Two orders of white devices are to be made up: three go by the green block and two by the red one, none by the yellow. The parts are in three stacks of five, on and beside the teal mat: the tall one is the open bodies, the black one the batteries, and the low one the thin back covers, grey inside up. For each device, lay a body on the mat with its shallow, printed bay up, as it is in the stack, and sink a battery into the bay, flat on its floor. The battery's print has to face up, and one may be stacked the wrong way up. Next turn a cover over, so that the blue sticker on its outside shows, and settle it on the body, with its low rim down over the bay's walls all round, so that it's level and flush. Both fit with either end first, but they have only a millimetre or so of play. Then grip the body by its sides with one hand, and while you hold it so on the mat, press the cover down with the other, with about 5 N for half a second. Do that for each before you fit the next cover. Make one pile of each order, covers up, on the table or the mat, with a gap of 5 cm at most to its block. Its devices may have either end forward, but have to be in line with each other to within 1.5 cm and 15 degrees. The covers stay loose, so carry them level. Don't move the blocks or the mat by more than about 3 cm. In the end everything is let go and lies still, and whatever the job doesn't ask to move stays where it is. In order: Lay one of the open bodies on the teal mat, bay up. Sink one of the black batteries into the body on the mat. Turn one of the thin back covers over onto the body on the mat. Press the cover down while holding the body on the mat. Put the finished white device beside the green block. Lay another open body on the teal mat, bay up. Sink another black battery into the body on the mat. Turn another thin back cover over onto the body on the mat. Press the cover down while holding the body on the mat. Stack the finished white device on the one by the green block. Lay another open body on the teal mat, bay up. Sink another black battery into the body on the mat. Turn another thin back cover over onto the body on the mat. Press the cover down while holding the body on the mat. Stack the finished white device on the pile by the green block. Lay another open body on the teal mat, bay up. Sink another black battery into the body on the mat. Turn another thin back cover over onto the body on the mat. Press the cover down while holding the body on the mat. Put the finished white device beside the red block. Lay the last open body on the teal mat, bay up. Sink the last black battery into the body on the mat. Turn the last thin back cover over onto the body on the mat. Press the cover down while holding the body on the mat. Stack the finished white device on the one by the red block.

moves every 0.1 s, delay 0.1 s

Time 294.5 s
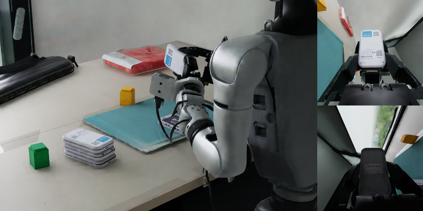C521 R507601580405480522484597519059e579620539 L513601577493480598516403481059e527619490

R500500499499500500514
R500500499499500500514
R501499499500499500509
hold
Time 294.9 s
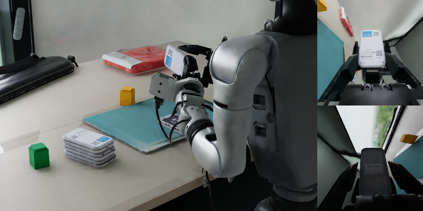C521 R506601580405481522484597518071e579620539 L513601577493480598517403482059e527619489

hold
hold
R504501503
R507501506
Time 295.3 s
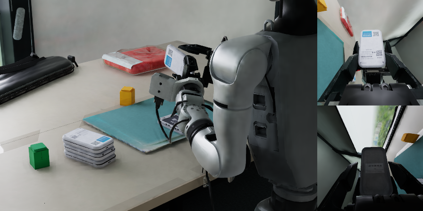C521 R507600580404480522484597518072e579619539 L513601577493480598517403482059e527619489

R516501513 L500502499498499502490
R523502519500500499500 L500504498495499505490
R525505518504502494500 L500507497491498509490
R523508514508503488500e512498508 L500510496488498512490
